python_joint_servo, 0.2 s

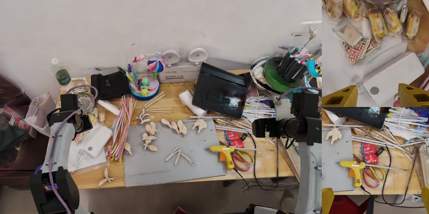R joints -12 78 98 -83 -5 -12, 280 -357 309, 46 0 -89, 1 -100 1, 94. L joints 6 101 83 -52 -5 -14, 400 365 145, 34 12 -93, 36 -93 2, 45. Camera -49 50 1061, 50 -3 -87, -6 -100 0
right.servo_j([-0.212, 1.365, 1.711, -1.447, -0.094, -0.203])
right.gripper.move(0.094)
left.servo_j([0.110, 1.755, 1.453, -0.911, -0.082, -0.253])
left.gripper.move(0.045)

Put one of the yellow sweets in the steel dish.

left.servo_j([0.093, 1.860, 1.504, -0.847, -0.132, -0.342])
left.gripper.move(0.044)
